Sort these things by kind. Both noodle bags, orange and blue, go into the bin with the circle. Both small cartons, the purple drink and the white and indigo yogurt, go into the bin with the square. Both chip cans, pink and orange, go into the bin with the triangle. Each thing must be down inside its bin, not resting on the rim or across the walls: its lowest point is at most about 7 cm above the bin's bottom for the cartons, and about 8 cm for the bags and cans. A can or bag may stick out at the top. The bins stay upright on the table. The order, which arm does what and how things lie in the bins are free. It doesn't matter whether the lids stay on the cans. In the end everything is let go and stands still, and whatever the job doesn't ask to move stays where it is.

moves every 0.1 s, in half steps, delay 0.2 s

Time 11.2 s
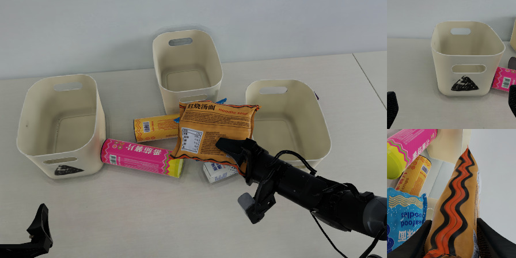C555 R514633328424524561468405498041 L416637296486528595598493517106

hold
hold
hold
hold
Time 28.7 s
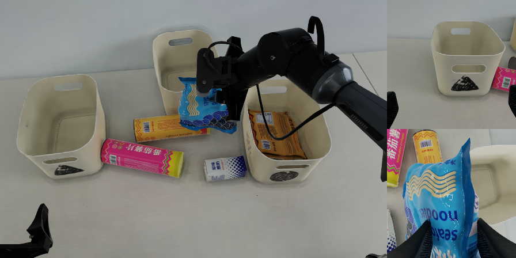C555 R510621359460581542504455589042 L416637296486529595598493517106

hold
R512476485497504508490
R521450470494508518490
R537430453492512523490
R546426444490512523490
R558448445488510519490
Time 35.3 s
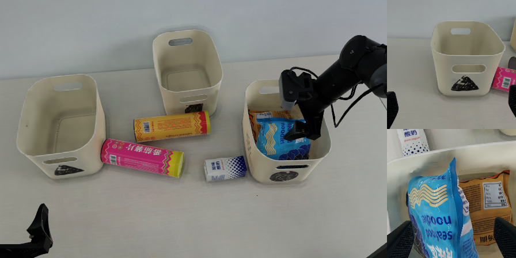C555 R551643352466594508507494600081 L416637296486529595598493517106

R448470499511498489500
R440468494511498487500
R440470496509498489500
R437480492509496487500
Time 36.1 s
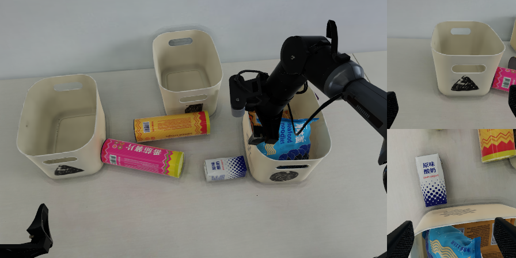C555 R529639346478597508499491600081 L416637296486529595598493517106

R467542489500496484500
R475554489500496484500
R481560490500496484500
R485562492498498484500
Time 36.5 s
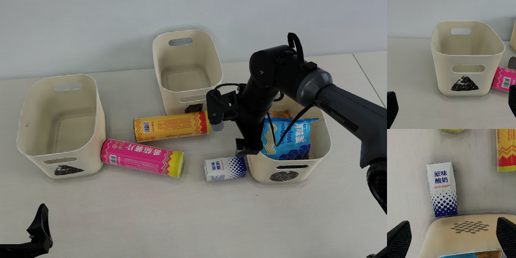C555 R523645342486599505495495600086 L416637296486529595598493517106

R488552495499498486500
R490544497501498490500
R494536499501498492500
R494532501501498492500
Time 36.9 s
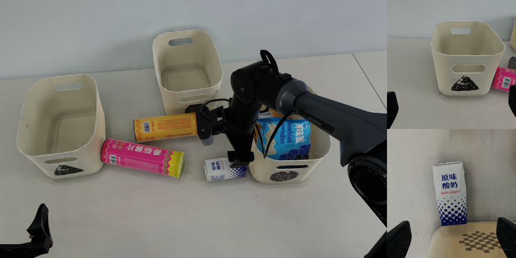C555 R521655340494600501493499600086 L416637296486529595598493517106

R496526502503498492500
R496524502503498494500
R496522502503498494500
R496522502
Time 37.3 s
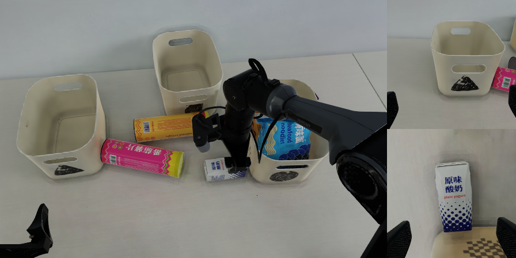C555 R521658339497600499493500600086 L416637296486529595598493517106

R496520502503498494500
R498516504
R498510504
R497506506
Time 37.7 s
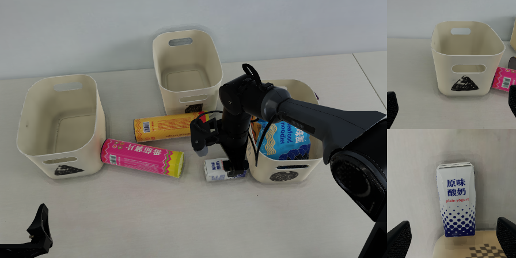C555 R521661338499600498492502600086 L416637296486529595598493517106

R497504506
R497504506
R497504506
R500504504
hold
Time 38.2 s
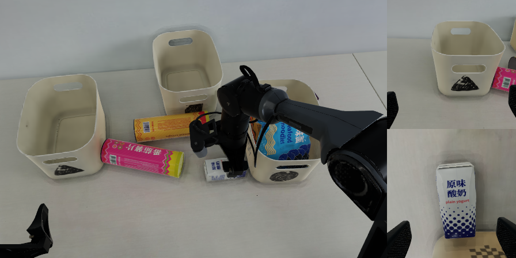C555 R520662339500600499492501600086 L416637296486529595598493517106

hold
hold
hold
R498522500500498500500
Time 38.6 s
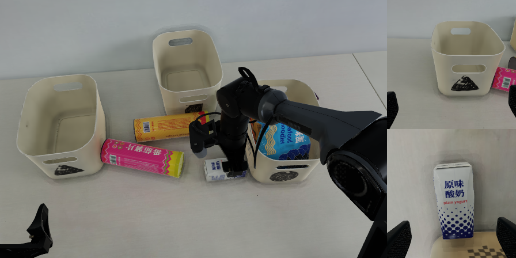C555 R520662339500600500492500600086 L416637296486529595598493517106

R498544502500496500500
R496558504500494500500
R498554504500492500500
R498544504502492502500
R498530504502494502500
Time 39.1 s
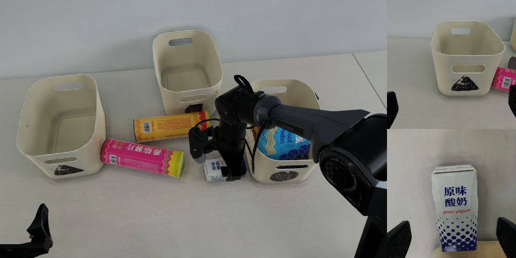C555 R520670339500600500490500600086 L416637296486529595598493517106

R496524504
R496520502500496500500
R498518500
R498518500500494500500
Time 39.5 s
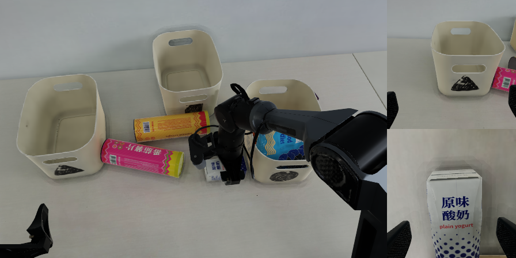C555 R520675340500600500489500599086 L416637296486529595598493517106

R498518500
R498518502
R500514502
R500508500500496500460
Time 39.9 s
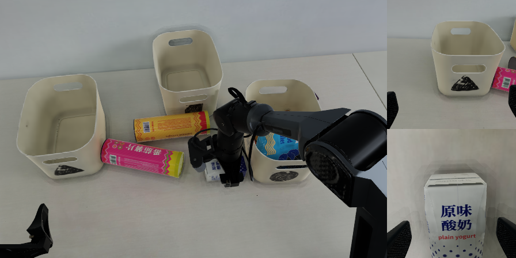C555 R520678340500600500487500599086 L416637296486529595598493517106

R500504500500496500460
R500502500500496500460
R500500500500498500460
R500500500500498500460
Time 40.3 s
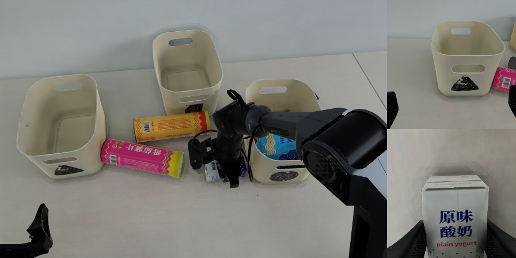C555 R520679340500600501487499599047 L416637296486529595598493517106

R500500500500498500460
R500500500500498500460
R500500500500498500460
hold
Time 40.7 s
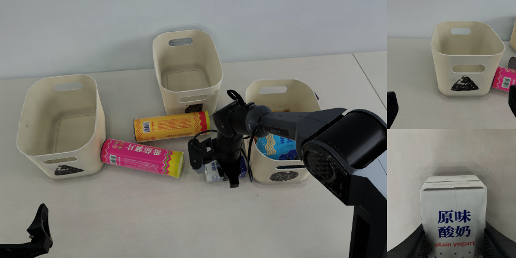C555 R520679340500600501486499599045 L416637296486529595598493517106

hold
hold
hold
R488476503504502504490
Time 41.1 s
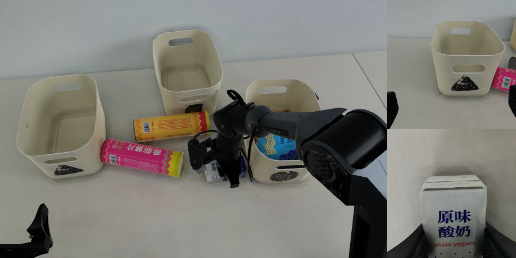C555 R519679340500600501485499599045 L416637296486529595598493517106

R473452505507504507490
R463424510513508511490
R456398520519510516490
R459380532522512520490
R464374537524512521490
R477368546526512521490
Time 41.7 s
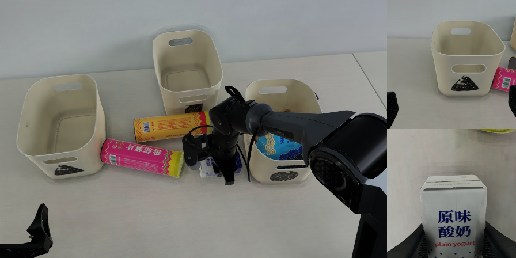C555 R514669341495600507487492599045 L416637296486529595598493517106

R482366555528510523490
R491364571532508521490
R495364586536506522490
R489370605538504520490
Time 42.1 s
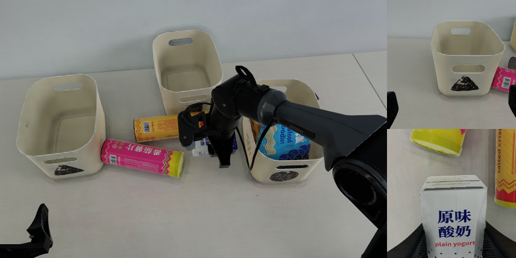C555 R511652348486597519492480598045 L416637296486529595598493517106

R484376619540500518490
R480400615537500516490
R479430604529498511490
R478446598527498511490
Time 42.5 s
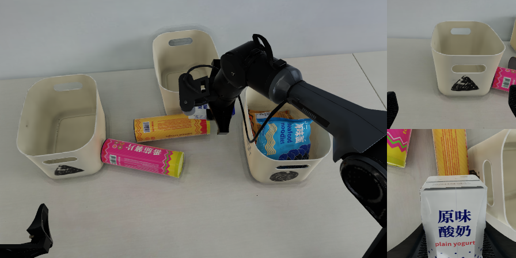C555 R508636365478590537495461592045 L416637296486529595598493517106

R482454577521500508490
R484454579523500510490
R483454587525500511490
R482454597527500509490
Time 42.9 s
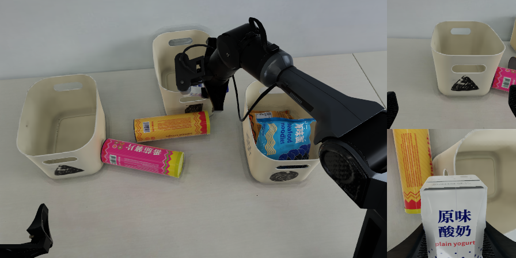C555 R505635376476587543493455589045 L416637296486529595598493517106

R482460601527502511490
R480464600527502511490
R482468601527502509490
R489464573523502508490
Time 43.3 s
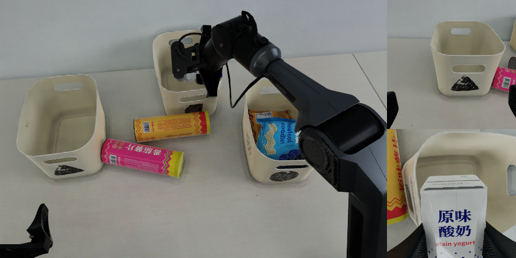C555 R502635390473583550493447584045 L416637296486529595598493517106

R489470571523500508490
R486476577523500510490
R484478581525500511490
R484490579523502510490
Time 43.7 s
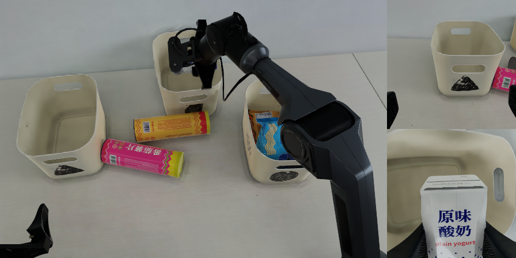C555 R499639401473579555492441581045 L416637296486529595598493517106

R482498577523502510490
R483490565521502510490
R488498559519502510490
R492504558519502510490
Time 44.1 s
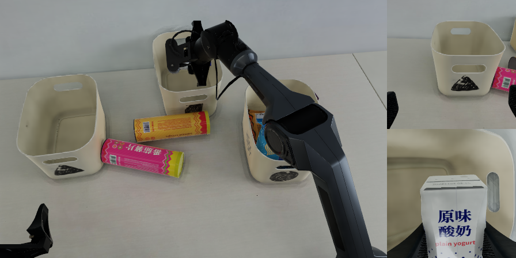C555 R496648411471576558492437577045 L416637296486529595598493517106

R495484548517502510490
R498490542515502510490
R498494540515504510490
R498502540515504510490
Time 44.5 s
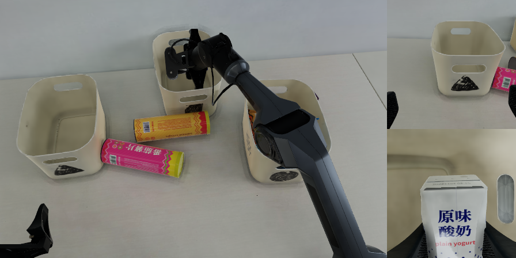C555 R495657416471575560491436576045 L416637296486529595598493517106

R498508538513504509490
R499486530513504509490
R501478528513504509490
R501472528513504509490
